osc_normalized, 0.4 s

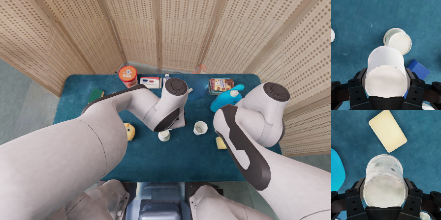R 356 -303 214, 0 0 -100, -90 43 0, 54. L 375 -28 182, 0 3 -100, -27 96 2, 54. Camera 150 -13 871, 37 1 -93, 6 -100 1

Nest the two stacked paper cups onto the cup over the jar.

[0.000, 0.000, 0.000, 0.000, 0.000, 0.000, 0.66, -0.084, 0.058, -0.043, 0.008, 0.007, 0.001, 0.66]
